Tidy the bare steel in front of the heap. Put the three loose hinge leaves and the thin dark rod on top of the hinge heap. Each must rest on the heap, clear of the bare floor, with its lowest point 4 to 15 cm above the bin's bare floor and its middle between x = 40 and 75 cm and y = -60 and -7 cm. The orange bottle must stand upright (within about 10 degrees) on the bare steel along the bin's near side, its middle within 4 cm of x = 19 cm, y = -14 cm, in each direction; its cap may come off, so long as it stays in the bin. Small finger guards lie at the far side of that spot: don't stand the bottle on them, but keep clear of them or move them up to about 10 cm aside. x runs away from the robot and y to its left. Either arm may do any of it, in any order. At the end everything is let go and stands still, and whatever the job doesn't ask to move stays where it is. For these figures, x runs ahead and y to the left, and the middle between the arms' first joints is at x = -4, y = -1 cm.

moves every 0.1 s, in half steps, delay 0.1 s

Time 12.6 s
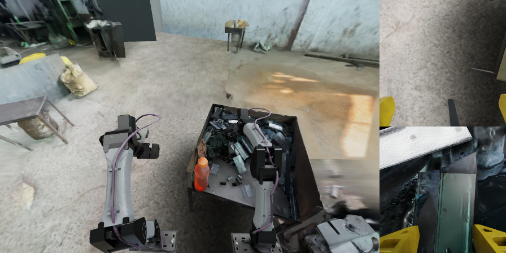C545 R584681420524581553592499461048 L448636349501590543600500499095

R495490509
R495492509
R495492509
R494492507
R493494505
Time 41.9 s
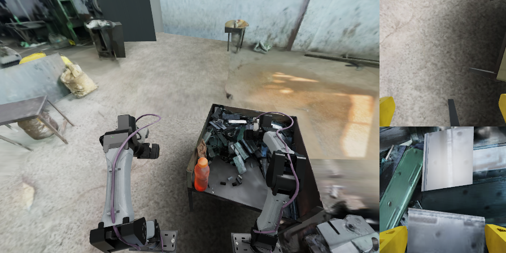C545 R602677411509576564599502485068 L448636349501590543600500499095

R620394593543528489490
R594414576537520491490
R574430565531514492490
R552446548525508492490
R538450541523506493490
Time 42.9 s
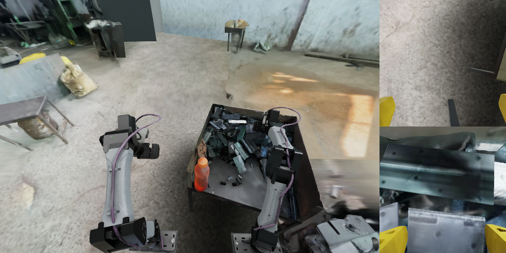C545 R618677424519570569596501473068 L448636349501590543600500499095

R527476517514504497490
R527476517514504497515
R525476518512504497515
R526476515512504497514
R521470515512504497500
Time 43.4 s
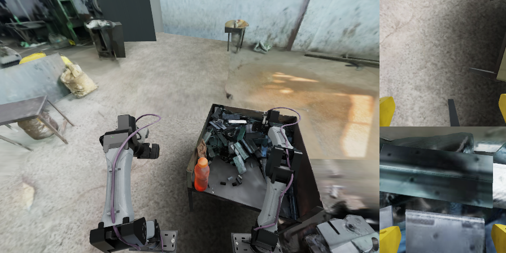C545 R619678425520570569596500472082 L448636349501590543600500499095

R519470514512502497500
R519470514512502497500
R516470513512502497500
R513472512512502497500
R508472510510502498500
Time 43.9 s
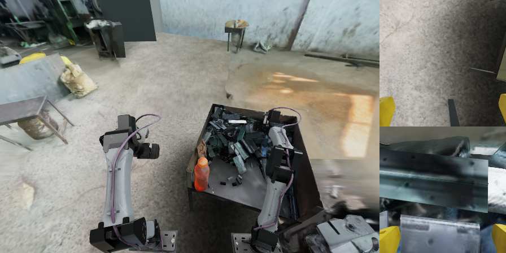C545 R621677426520569570596501472082 L448636349501590543600500499095

R506474508507500497500
R504474505507500497500
R504476505506500498500
R502480504
R501482502
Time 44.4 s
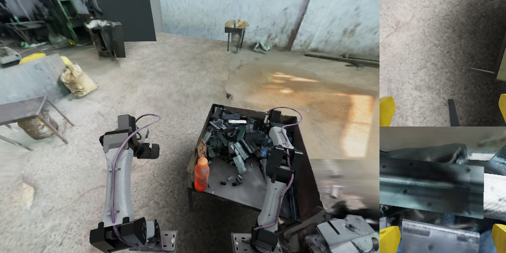C545 R621676427520567571596501471082 L448636349501590543600500499095

R498486501
R497492499
R497492499
R497492499
R497494499
R499494498
R499494498
R497494499
R497494499
R499494498
R499494498
R497494499
R495480489
R494464481
R481442460502498499500
R471426440503496501500
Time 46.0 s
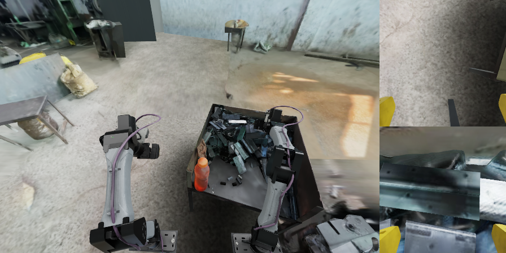C545 R621671426521565573596501471082 L448636349501590543600500499095

R441444414507482501500
R415466399510472503500
R394494394515460505500
R390496405521454504500
R385490413528450504505
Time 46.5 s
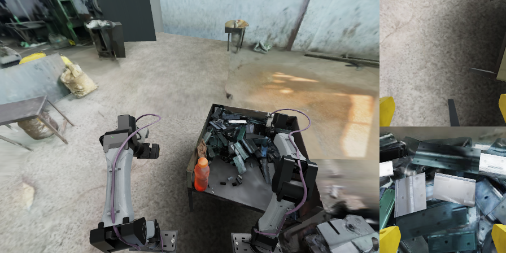C545 R608663403510563577598505483082 L448636349501590543600500499095

R379484416529448503505
R375478415530448505500
R372480414530446505500
R372484410527446508500
R373492405525446509500
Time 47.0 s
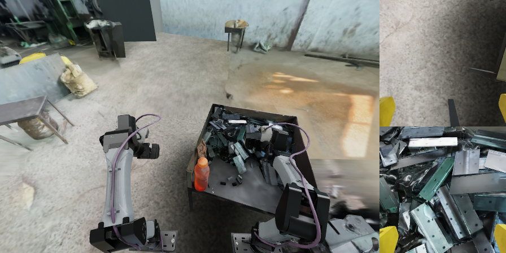C545 R587660382485550585599509512086 L448636349501590543600500499095

R371494401523446510505
R371496397521444509505
R371498395519444510500
R372500393519446510500
R373508390516444513500
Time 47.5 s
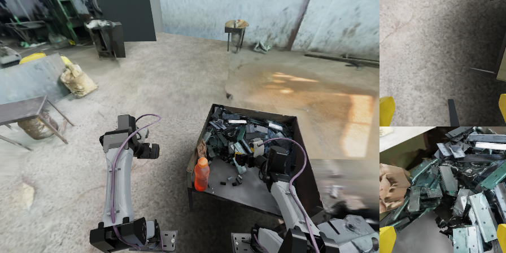C545 R564656361458536583590509542091 L448636349501590543600500499095

R374512387514444514500
R373518394515440515500
R368524399513438516500
R384530418511444515500
R404528435509450516500
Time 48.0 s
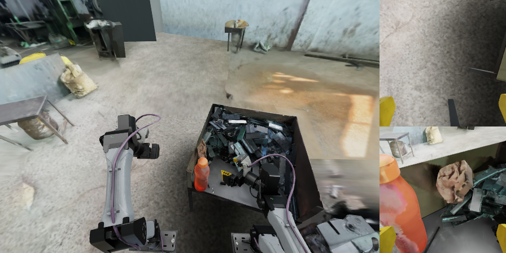C545 R539657340428522565568507573091 L448636349501590543600500499095

R433520458508464514500
R449516471507470512500
R467510483503480507500
R480510489500488504500
R490512491497492503500
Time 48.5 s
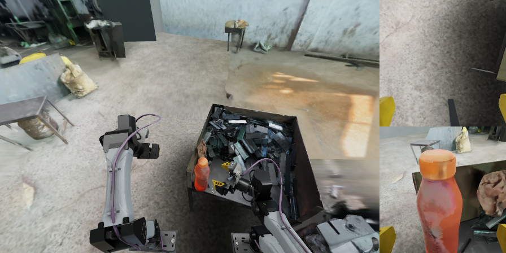C545 R530658335417515554555505583091 L448636349501590543600500499095

R493516492494494502500
R493520492494494502500
R493520492494496502500
R493518494494496502500
R496512495
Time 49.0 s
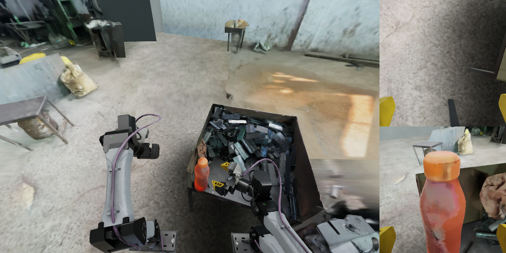C545 R530659335416514552553506584091 L448636349501590543600500499095

R497506499
hold
hold
hold
R483508518
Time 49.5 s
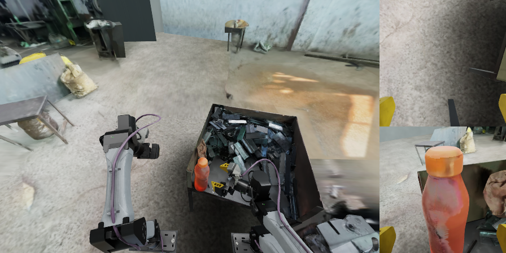C545 R529659334415514551553507585091 L448636349501590543600500499095

R464516534
R448522547
R447514556504508498500
R456494557512510502500
R463474558519512503500
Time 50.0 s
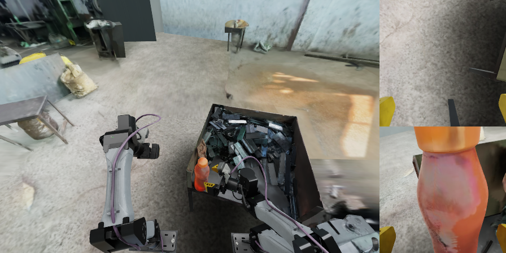C545 R519670338413521545548514586091 L448636349501590543600500499095

R471466555519512505500
R475466545517510504500
R481470534515510505500
R483474527512508504500
R487478521510508503500
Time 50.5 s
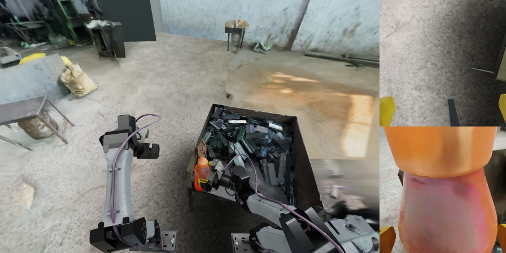C545 R513669343414518548550510586091 L448636349501590543600500499095

R490478519507508501500
R495478519507506501500
R499478518507506501500
R501480517507506501500
R501482517507506501500
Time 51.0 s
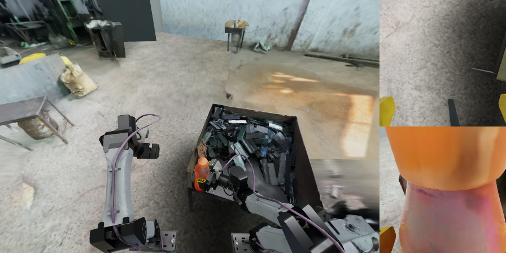C545 R512669343415518549551509586091 L448636349501590543600500499095

R500480515507504501500
R499482513505504502500
R499488509
R500498504
hold
